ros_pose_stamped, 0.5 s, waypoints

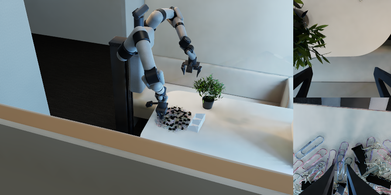R 217 -82 14, 0 -1 -100, -6 100 -1, 17. L 341 192 224, -2 2 -100, -100 -3 2, 89. Base. Camera 642 -1595 1248, -27 78 -56, 94 33 0
right_pose: {position: {x: 0.2172, y: -0.0817, z: 0.0136}, orientation: {x: -0.030, y: 1.000, z: -0.005, w: 0.001}}
right_gripper: {position: 0.0174}
left_pose: {position: {x: 0.3411, y: 0.1917, z: 0.2236}, orientation: {x: -0.716, y: 0.698, z: 0.016, w: 0.001}}
left_gripper: {position: 0.0892}
base: {forward: 0.0000, left: 0.0000, turn_left: 0.000}

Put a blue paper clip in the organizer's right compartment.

right_pose: {position: {x: 0.2181, y: -0.0822, z: 0.0129}, orientation: {x: -0.030, y: 1.000, z: -0.002, w: 0.001}}
right_gripper: {position: 0.0061}
left_pose: {position: {x: 0.3410, y: 0.1917, z: 0.2235}, orientation: {x: -0.716, y: 0.698, z: 0.016, w: 0.001}}
base: {forward: -0.0001, left: 0.0000, turn_left: 0.000}
